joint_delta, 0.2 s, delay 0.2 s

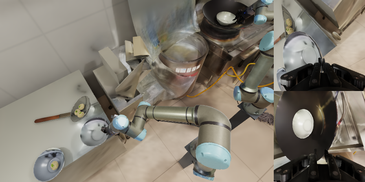R joints 42 -75 84 -128 -72 -114, 635 -685 257, 53 -12 -84, -79 28 -55, 27. L joints 127 -79 106 -146 -86 -99, 424 812 131, 33 34 -88, -60 -64 -47, 5. Camera 1 745 1122, 50 -24 -83, -55 -83 -9

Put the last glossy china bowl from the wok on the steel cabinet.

R498638363474445615499 L559647334521514480495
